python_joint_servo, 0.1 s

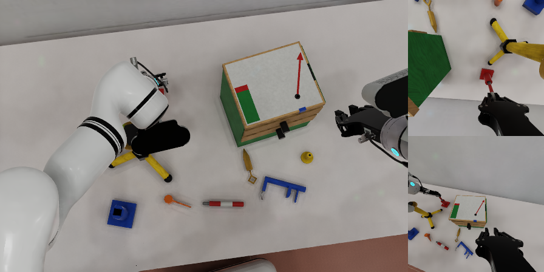R joints 42 31 24 132 37 -37 -97, 339 -288 231, 53 7 -85, 14 -99 1, 20. L joints -84 -108 154 32 -71 -50 123, 531 55 118, 46 -1 -89, 0 100 -1, 13. Camera 171 13 935, 25 -6 -97, -23 -97 0
right.servo_j([0.734, 0.539, 0.427, 2.312, 0.652, -0.650, -1.687])
right.gripper.move(0.020)
left.servo_j([-1.474, -1.892, 2.685, 0.557, -1.232, -0.868, 2.144])
left.gripper.move(0.013)

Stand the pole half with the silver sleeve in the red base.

right.gripper.move(0.021)
left.servo_j([-1.468, -1.916, 2.684, 0.521, -1.238, -0.851, 2.162])
left.gripper.move(0.000)
